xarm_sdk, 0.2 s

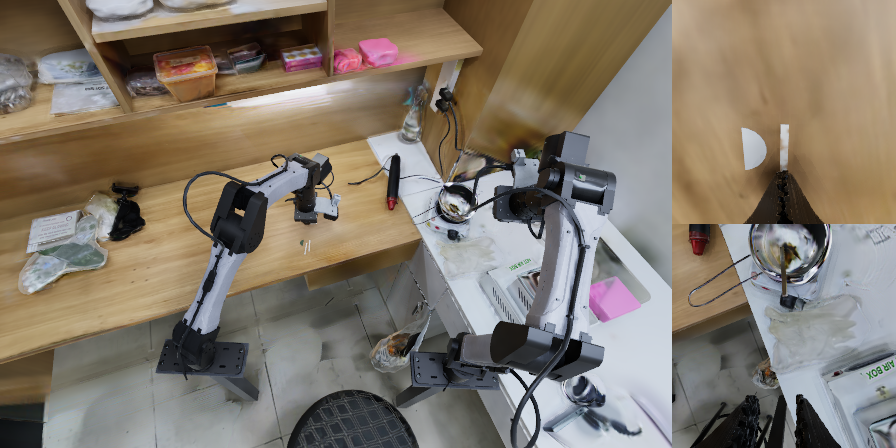R 271 -355 322, 46 1 -89, -2 -100 -3, 20. L 419 91 13, -1 1 -100, -100 -5 1, 2. Camera -176 -2 917, 55 0 -84, 4 -100 3
right.set_servo_cartesian([270.5, -354.7, 321.6, -178.3, -27.7, -2.0])
right.set_gripper_position(182)
left.set_servo_cartesian([419.1, 91.1, 13.4, 179.7, 0.5, -87.3])
left.set_gripper_position(15)

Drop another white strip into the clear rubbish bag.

right.set_servo_cartesian([270.4, -354.7, 321.5, -178.4, -27.7, -1.9])
right.set_gripper_position(180)
left.set_servo_cartesian([425.1, 88.8, 45.3, 183.3, -1.5, -87.3])
left.set_gripper_position(0)
